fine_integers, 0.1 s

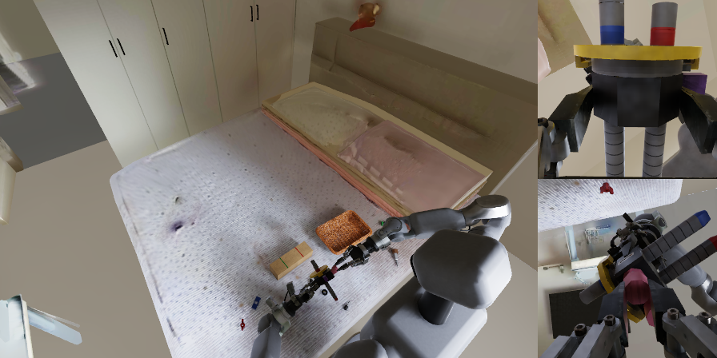R 319 -31 370, 17 90 -40, -98 20 2, 21. L 323 46 354, -2 -89 46, -41 43 81, 64. Camera 41 520 1495, 56 -40 -73, -58 -81 0
31880,-3062,37023,-13171,16302,8855,2069,32321,4580,35410,10728,-2511,3626,6401

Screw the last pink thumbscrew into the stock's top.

31890,-2853,36937,-11750,17761,10009,52,32299,4559,35400,10723,-2522,3625,4450
